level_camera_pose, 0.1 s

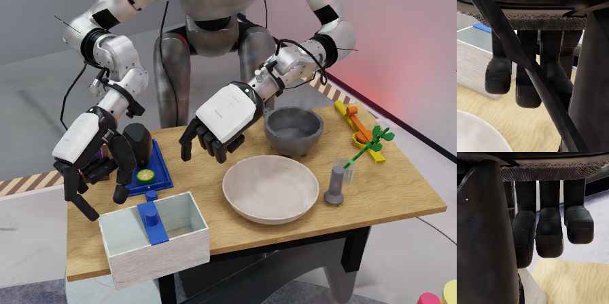R -209 603 619, 39 83 -40, -71 -1 -71, 39, tips 5 87 208, -10 175 199, -14 78 131, -32 79 122, -51 87 115. L -39 611 788, -34 78 52, 84 0 54, 77, tips -47 -65 184, -71 -200 181, -50 -79 119, -66 -78 108, -83 -83 96. Camera 874, 0 62 79, 100 0 0
R448651405539583460429499429039t500500500i500500500m500500500r500500500l500500500 L490653447466578552584500554077t500500500i500500500m500500500r500500500l500500500

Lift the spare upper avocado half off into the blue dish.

R447645406539582459432496427050 L490653447466578552584500554072
